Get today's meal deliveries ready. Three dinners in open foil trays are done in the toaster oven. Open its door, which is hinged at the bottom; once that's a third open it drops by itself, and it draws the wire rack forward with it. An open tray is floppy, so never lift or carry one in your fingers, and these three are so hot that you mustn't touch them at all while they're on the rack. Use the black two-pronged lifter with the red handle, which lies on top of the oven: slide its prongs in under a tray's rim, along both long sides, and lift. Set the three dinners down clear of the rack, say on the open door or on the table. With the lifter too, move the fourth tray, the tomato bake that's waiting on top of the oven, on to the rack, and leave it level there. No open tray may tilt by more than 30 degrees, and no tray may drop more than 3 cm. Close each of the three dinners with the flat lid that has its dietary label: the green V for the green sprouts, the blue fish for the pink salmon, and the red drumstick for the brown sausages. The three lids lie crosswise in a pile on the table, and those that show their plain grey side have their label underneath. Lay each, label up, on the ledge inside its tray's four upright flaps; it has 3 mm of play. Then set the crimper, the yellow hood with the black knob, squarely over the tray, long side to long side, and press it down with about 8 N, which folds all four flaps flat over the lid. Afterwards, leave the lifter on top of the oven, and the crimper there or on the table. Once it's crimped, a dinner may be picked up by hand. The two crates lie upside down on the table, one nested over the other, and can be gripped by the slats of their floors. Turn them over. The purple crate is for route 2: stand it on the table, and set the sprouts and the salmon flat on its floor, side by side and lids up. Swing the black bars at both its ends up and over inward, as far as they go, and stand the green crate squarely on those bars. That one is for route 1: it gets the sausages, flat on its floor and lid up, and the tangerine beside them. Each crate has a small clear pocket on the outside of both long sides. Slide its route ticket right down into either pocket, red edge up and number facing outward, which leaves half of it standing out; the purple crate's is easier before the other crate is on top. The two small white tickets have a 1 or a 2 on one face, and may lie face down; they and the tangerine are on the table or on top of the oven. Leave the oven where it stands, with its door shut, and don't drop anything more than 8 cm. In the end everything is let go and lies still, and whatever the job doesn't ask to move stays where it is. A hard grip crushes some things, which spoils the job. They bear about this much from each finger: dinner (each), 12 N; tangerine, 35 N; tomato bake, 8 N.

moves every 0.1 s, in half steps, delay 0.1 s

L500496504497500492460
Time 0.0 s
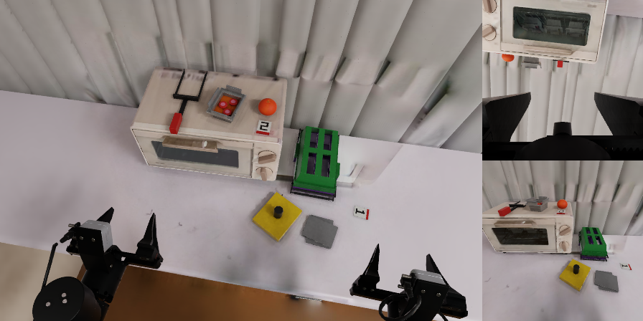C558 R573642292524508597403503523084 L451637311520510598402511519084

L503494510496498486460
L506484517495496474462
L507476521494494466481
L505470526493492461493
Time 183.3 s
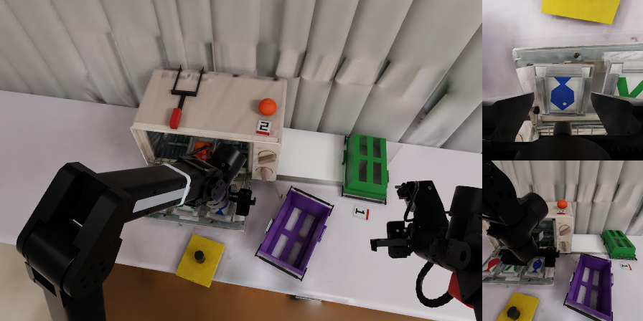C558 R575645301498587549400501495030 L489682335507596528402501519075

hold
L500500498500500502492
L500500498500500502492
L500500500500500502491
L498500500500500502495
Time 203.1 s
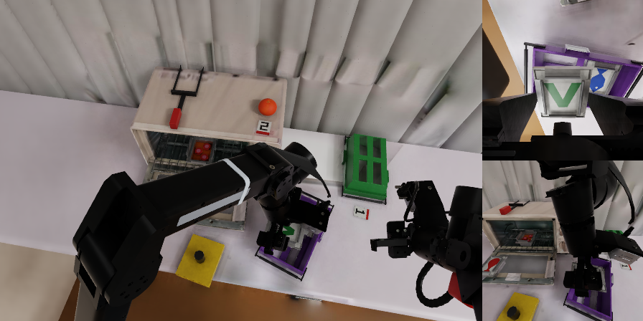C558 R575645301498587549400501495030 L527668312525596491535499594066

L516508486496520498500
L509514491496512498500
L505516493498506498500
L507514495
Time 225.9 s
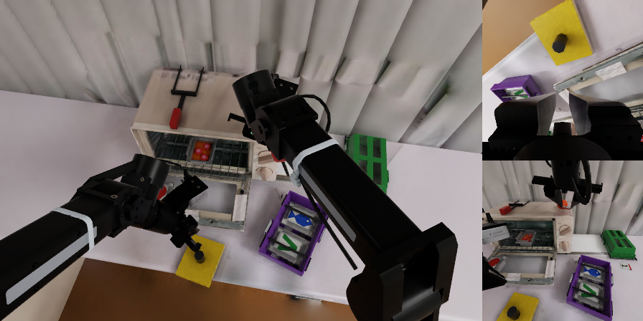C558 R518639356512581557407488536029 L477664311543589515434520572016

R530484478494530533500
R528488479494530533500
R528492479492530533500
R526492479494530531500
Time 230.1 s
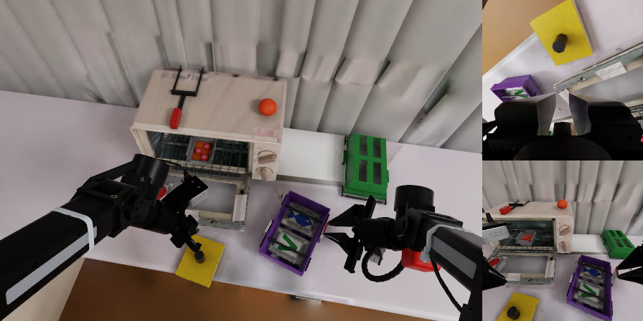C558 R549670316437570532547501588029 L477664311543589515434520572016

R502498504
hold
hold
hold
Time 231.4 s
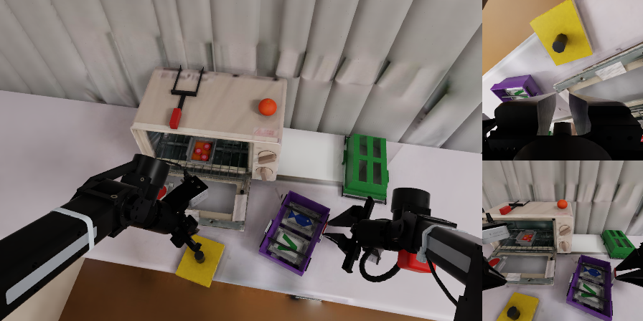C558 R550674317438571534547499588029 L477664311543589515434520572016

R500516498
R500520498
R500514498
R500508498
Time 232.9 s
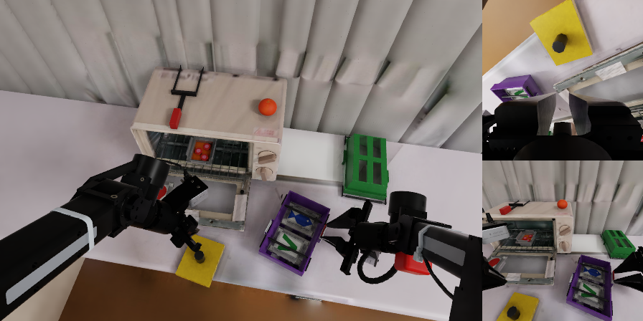C558 R550677316438571534547499588036 L477664311543589515434520572016

hold
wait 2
R506478499
R512456497502498498500
R516452502505486489500
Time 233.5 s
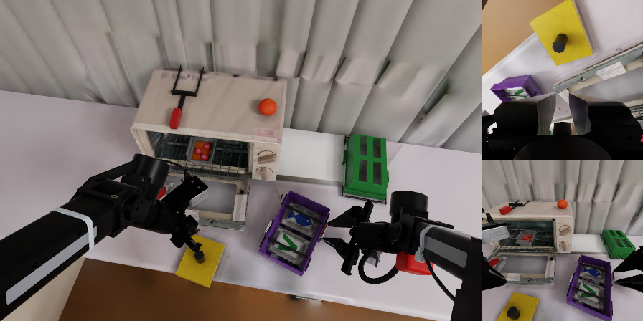C558 R550675316438571534547499588040 L477664311543589515434520572016

R517464506508474481500
R515482506509466477500
R513492509509464475500
R511496509509464475491
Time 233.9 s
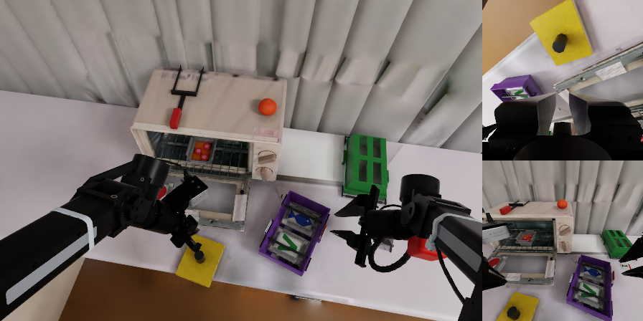C558 R553668318442576529533490594040 L477664311543589515434520572016

R513496510511464475491
R514496512511464475495
R516498512511464473500
R516498514511462473500
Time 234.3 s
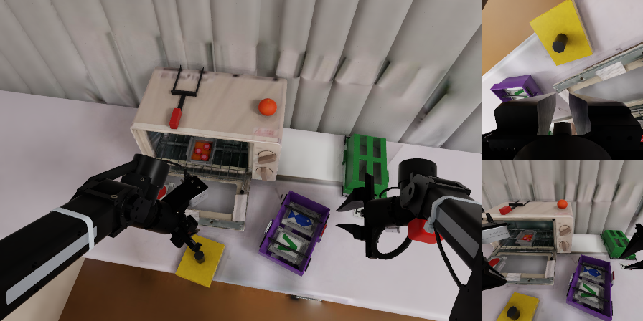C558 R555667320449583522509480597032 L477664311543589515434520572016

R516498516511462473500
R519498520511464473500
R519500522511464473500
R523502525511464473500
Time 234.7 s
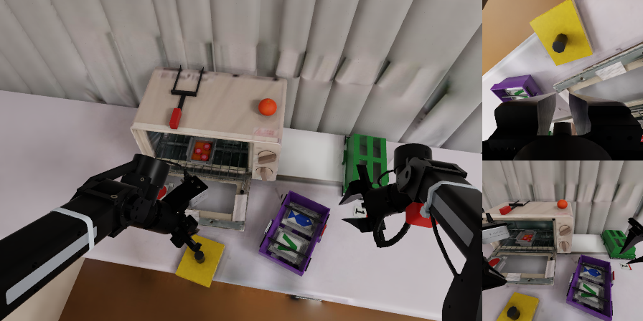C558 R558667324459589518483473595032 L477664311543589515434520572016

R523504527511464473500
R528504531513464472500
R528506533513464472500
R531506537513464472500
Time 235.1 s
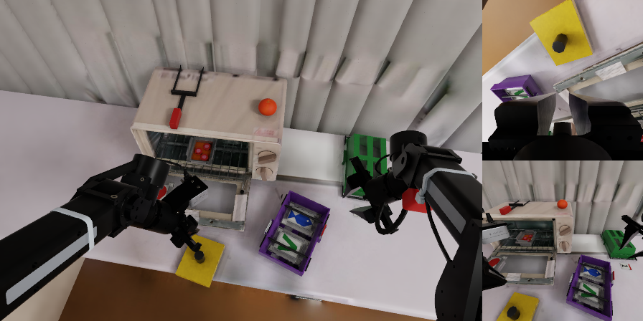C558 R562668328470594517459472587032 L477664311543589515434520572016

R531508541511462473500
R533508542511462473500
R534510544511464473500
R536512548513464472500
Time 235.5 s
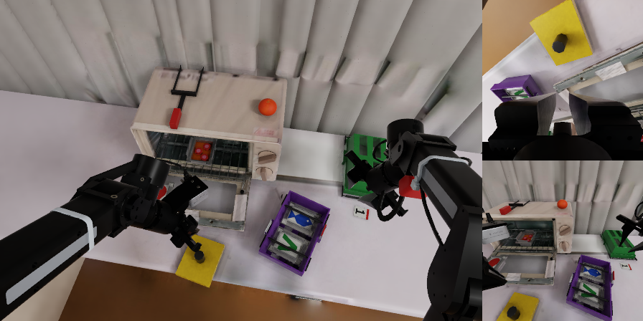C558 R568670335482597518436475573032 L477664311543589515434520572016

R538512552513464472500
R541512556513462472500
R541512558515462472500
R543514557515464472500
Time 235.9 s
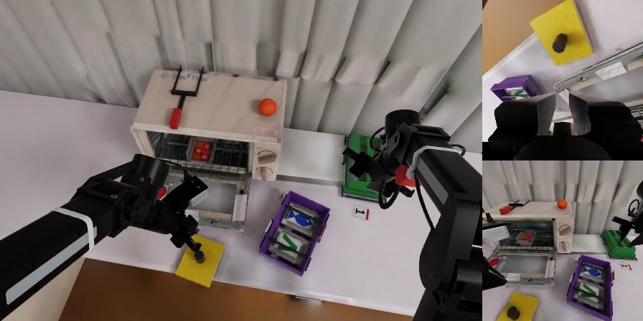C558 R575673343493597521418482555032 L477664311543589515434520572016

R541512554513466474500
R529506539510476483500
R522504534508480485500
R520504534509482487500
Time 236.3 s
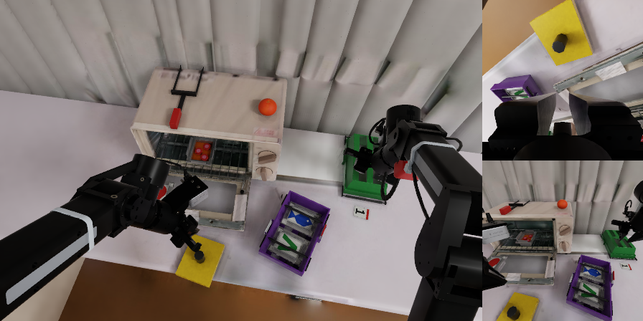C558 R581676350501596526408491538032 L477664311543589515434520572016

R520506532509484487500
R519504526507486489500
R515502522507490491500
R513502523505490491500
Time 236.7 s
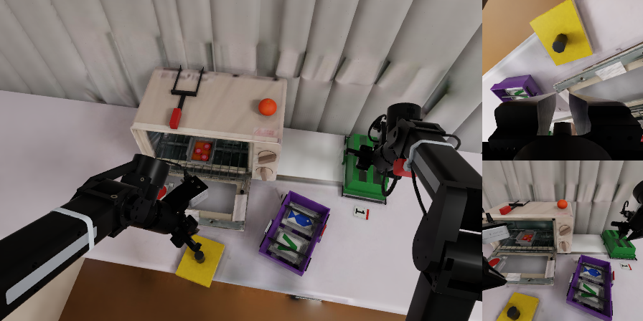C558 R584677354505595530404496529032 L477664311543589515434520572016

R513502523505490491500
R513502521505490493500
R513502521505492493500
R510502517505494493500
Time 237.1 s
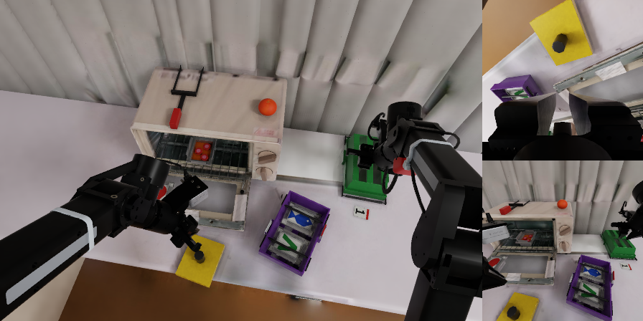C558 R586678357507595531403499524032 L477664311543589515434520572016

R506500513505496495500
R501500510
R501500508
R501500506
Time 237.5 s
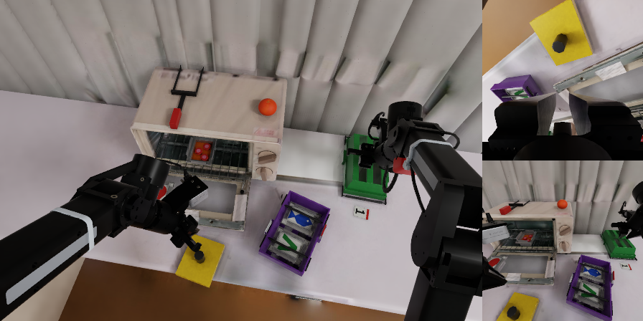C558 R587678358508594533402501522032 L477664311543589515434520572016

R501498506
R501500506
hold
hold
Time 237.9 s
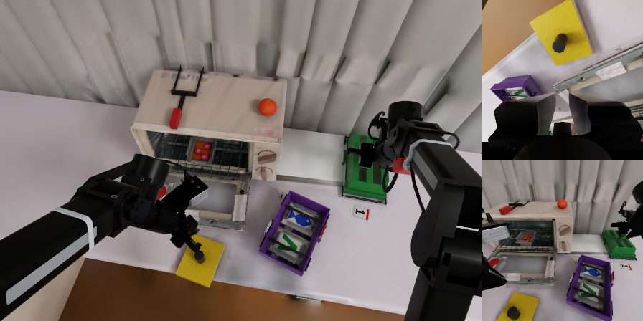C558 R587678358508594534402501522032 L477664311543589515434520572016

hold
R498510504
R501518506
R501520508
R499512506
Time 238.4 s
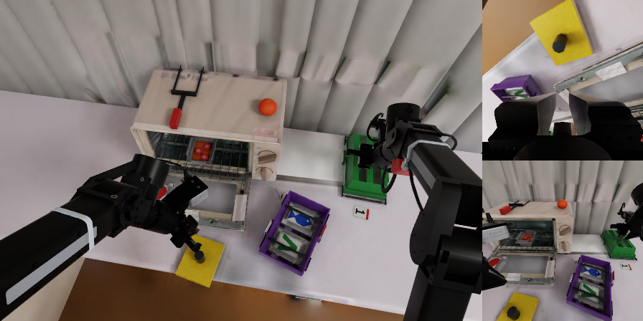C558 R587680359508594534402501521032 L477664311543589515434520572016

R499510506500500500500
R501510508
R501514506
R501514506
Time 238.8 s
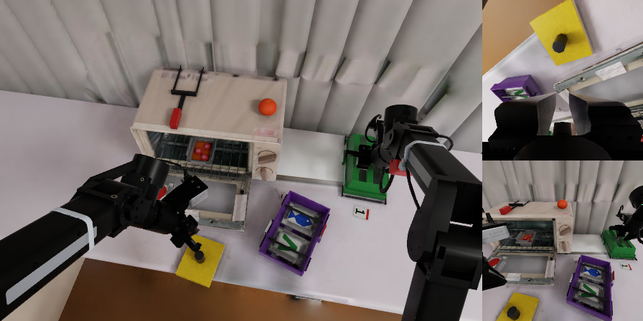C558 R587683360508594534402501521032 L477664311543589515434520572016

R501508506
R500502504
hold
hold
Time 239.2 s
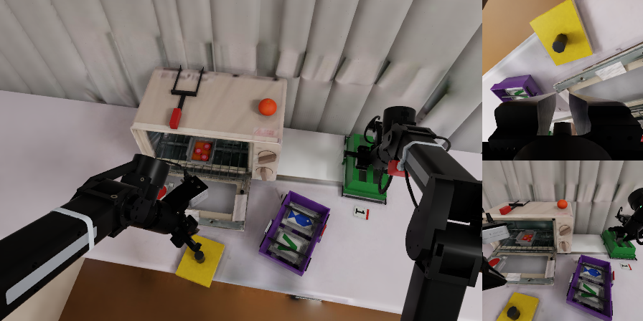C558 R587684360508594534402501521032 L477664311543589515434520572016

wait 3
R500502500500502500468
R500502500500502500468
R500500500500500500482
R500500500498500500485
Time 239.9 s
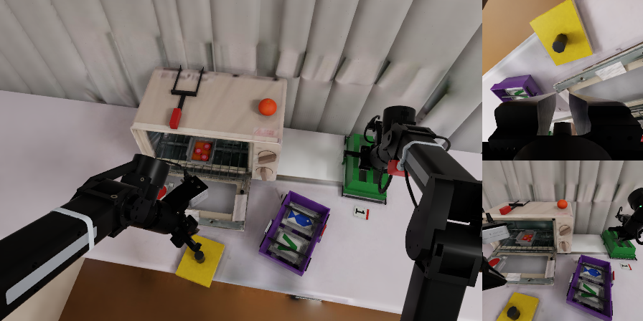C558 R587684361508594534402501521016 L477664311543589515434520572016

R500500500498500500485
R500500498500500500485
hold
hold
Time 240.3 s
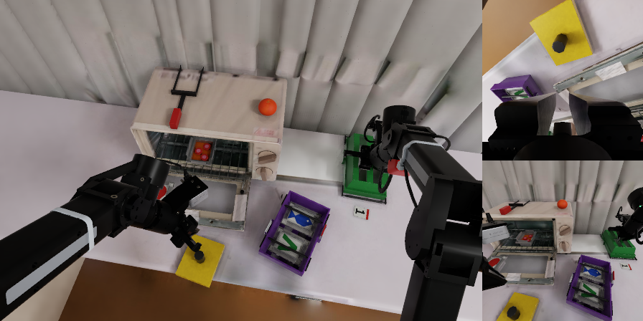C558 R587684361508594534402501521016 L477664311543589515434520572016

hold
hold
R500482498 L504496502495496495513
R500462498 L507490505491494489513
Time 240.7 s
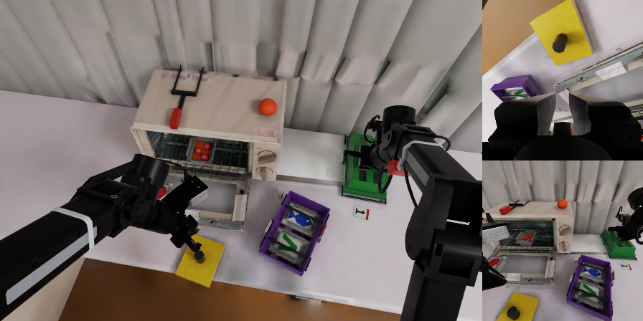C558 R587684361508594534402501521016 L477664312543589515434521572019

R484444486499500510490 L513484509484490482508
R471430479504502518490 L517482508481488476500
R469440479504502520490 L515484504483488480500
R464452472503502522490 L514484502483490480500
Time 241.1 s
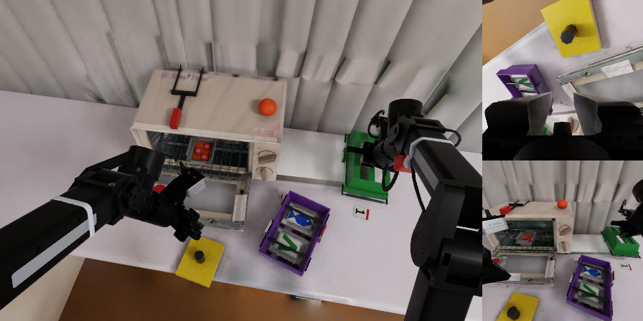C558 R584675357503595532403496522016 L479661313552585510432534565029

R457456463503502526490 L515484504483490480500
R451450460504502530490 L515484504481488478500
R467462480505500522490 L510488503486492486500
R467462478505500522490 L510488503488492485500
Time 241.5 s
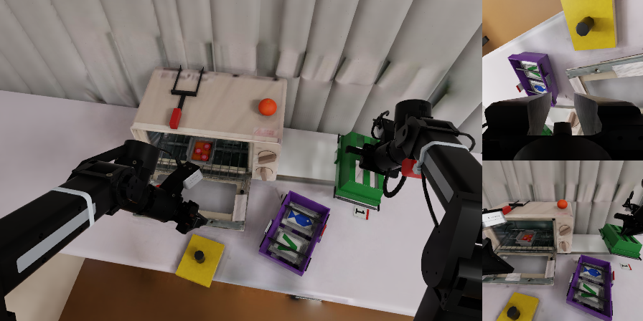C558 R577668350490594533404482523016 L481659315561579506432548556029

R460458467503502526490 L513486505486490484500
R449446462506502532490 L515482506483488480500
R465458480507500523490 L513486505488492485500
R465462478505500522490 L511486505488492485500
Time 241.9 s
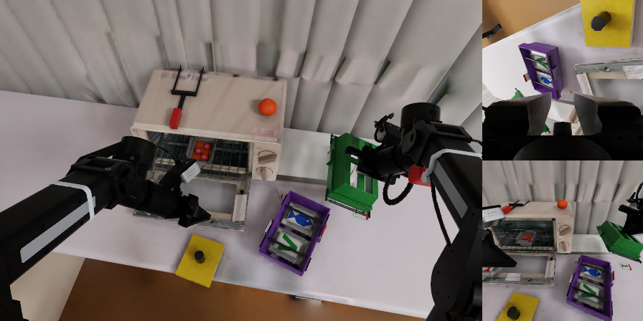C558 R570661343477591533408468524016 L483656316568573504434558548029

R460456467503502526490 L513484507486492482500
R449444460504500532490 L515482508483490478500
R463458476505500524490 L511488505488492485500
R463462476505500524490 L511486507488492485500
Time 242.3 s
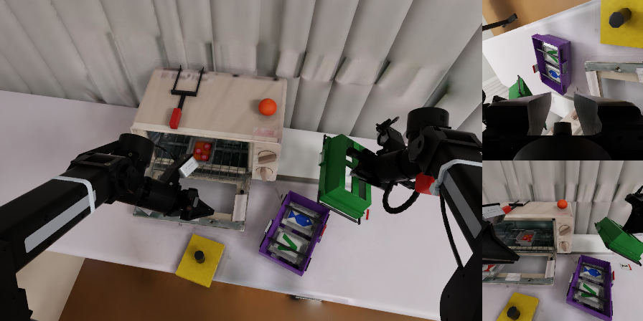C558 R563654337465587534414456526016 L485654317575566503438569539029

R458456467505500526490 L511484509486490482500
R447442462506500532490 L513482510483488478500
R463456476505500524490 L511486507490492485500
R463460474503500524490 L511486507490492485500
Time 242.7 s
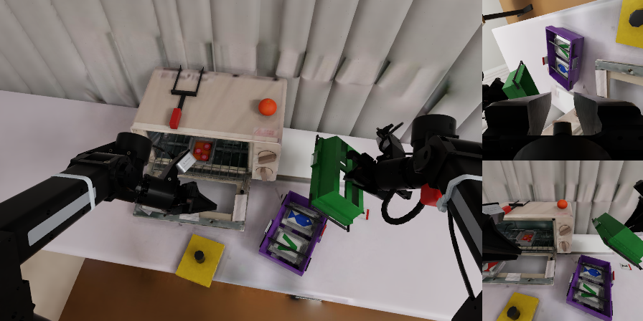C558 R556648330454581536421444526016 L487651318581558502443577528029

R456454465503500528490 L511486509486492484500
R445442458506500534490 L513482510483490480500
R459454475507498525490 L509488507490492485500
R459456477505498526490 L511486507490492483500
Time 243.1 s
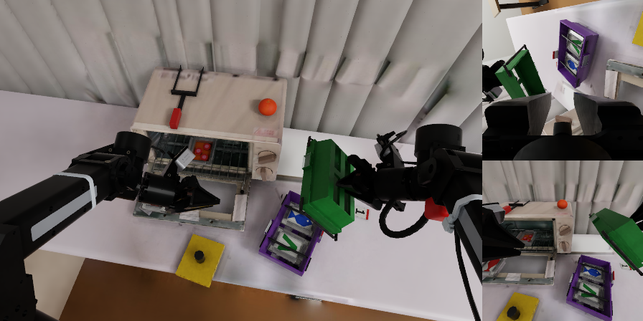C558 R550641323443574536431433528016 L489649319586550503450585519029

R452452471506500530490 L511484509486490482500
R445442464506500534490 L513480510483488480500
R440440469508500537490 L514478512481486476500
R436440471507500541490 L516476514481486474500
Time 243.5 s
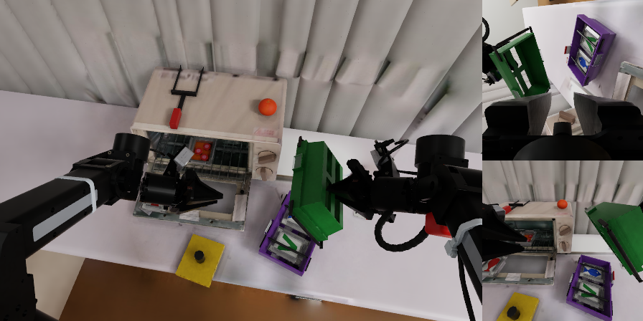C558 R542635317433564538442423528016 L491647321591541505459591507029

R449450482506498534490 L514478512485488478500
R446450488507498537490 L516476514483488478500
R439450491507500543490 L518472516479486472500
R432448500510500549490 L520468518478484468500
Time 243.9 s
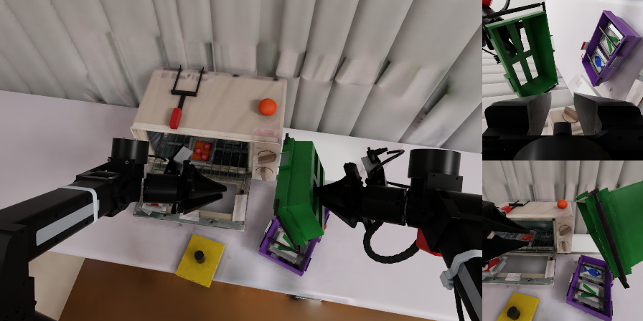C558 R533629313422549540460413530016 L494643323596528509472596493029

R437450510510498547490 L518468518478484470500
R459460511510498533490 L514474514487488479500
R467466514509498527490 L509480511490492485500
R468474516509498525490 L507486509493494489500
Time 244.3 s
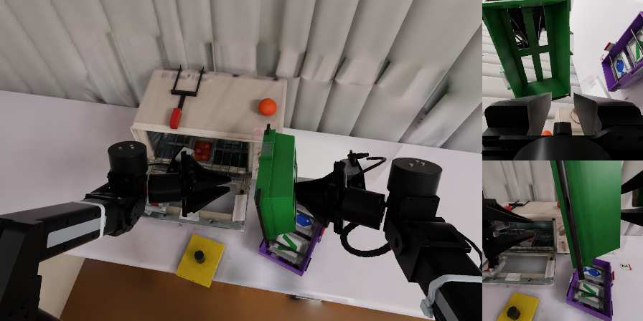C558 R523624314414529542483406529016 L497639325598514515489597479029

R468474516509498523490 L505492507493494493500
R473472513508496519490 L505492505495494495500
R485476508510498513490 L503496506498496496500
R489482507509498509490 L503498506
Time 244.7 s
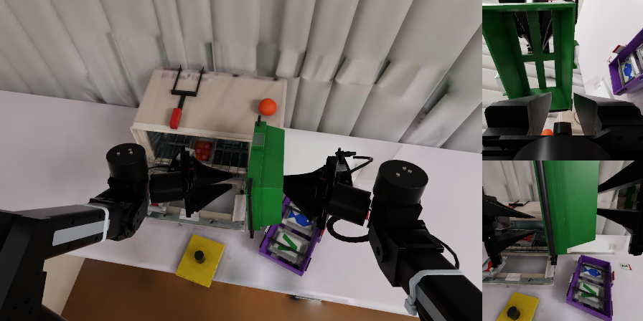C558 R518623317411517543495404528016 L498637326598510517495597475029

R489484507509498509490
R489484509507498509490
R487484510509500511490
R487484510509500511490
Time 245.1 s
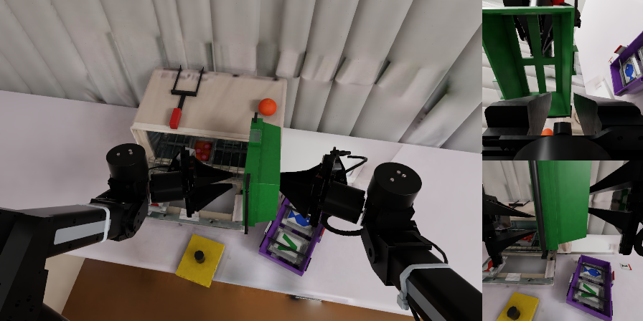C558 R516623319410512543501404528016 L498637326598509518495596474029

R491484507509500507490
R496482502508498503490
R498484500508498501490
R498486500508498501490
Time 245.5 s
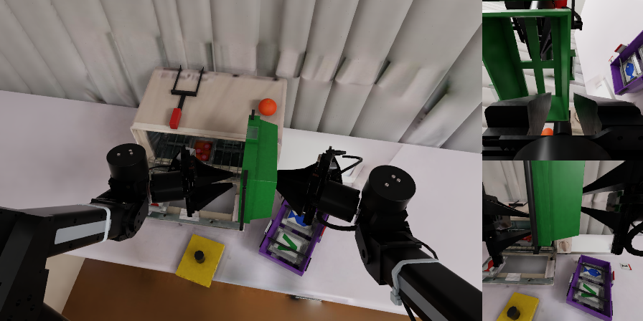C558 R515623320410508543504404528016 L498637326598509518495597474029

R500486500508498501490
R500484498508498499490
R500488500506500499490
R500492500
